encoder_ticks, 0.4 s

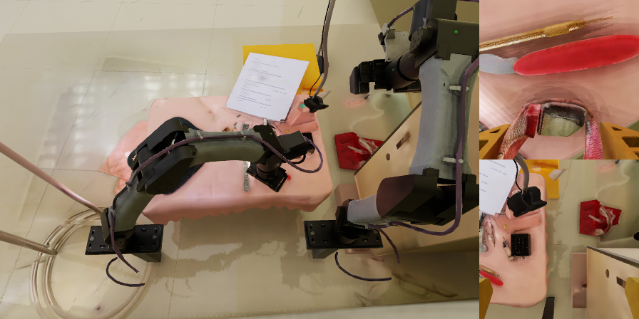R joints -12 78 99 -84 -5 -12, 276 -354 319, 46 0 -89, 1 -100 1, 93. L joints -69 129 99 -55 -4 -32, 170 -104 29, 9 -6 -99, -60 -80 -1, 56. Camera -187 -27 835, 47 1 -88, -2 -100 -2
1913,2934,3171,1093,1988,1916,93,1262,3510,3169,1423,2006,1685,56

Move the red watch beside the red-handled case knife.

1913,2934,3171,1093,1988,1916,93,1262,3511,3169,1424,2006,1685,79
